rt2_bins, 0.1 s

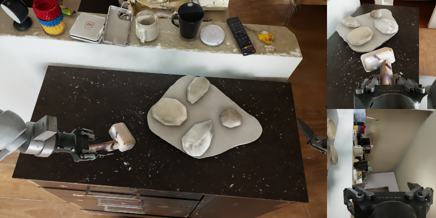R 379 -351 232, 77 60 24, -16 -18 97, 101. L 359 173 71, 12 -69 -71, -99 -16 -1, 31. Camera 81 24 862, 45 -1 -89, -3 -100 0

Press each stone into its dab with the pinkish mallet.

0 128 128 128 128 128 128 0 128 128 120 128 127 128 255
